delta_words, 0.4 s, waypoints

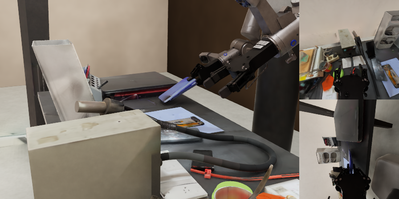R 164 307 1219, -84 46 -28, 44 89 14, 13. L 139 170 627, -80 57 -18, -21 2 98, 70. Camera 384, 0 30 95, 100 0 0

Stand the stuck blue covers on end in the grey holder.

R left 19 up 29 near 3 tipright 1 close 13
